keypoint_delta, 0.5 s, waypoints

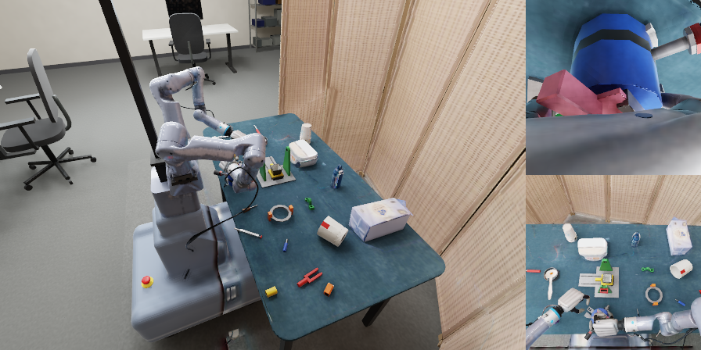R -144 794 978, 34 87 36, -72 0 69, 85, tips -14 89 129, -23 160 134, -28 82 82, -48 88 81, -64 89 70. L -124 777 1064, -12 86 -49, 97 0 -23, 24, tips -17 107 106, -2 128 134, 8 89 66, 27 85 67, 45 85 61. Camera 873, -1 65 76, 100 1 0

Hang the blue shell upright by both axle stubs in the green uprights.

R503485497464500536532498472t500500500 L497464535508500500492500505t500501499i500499500
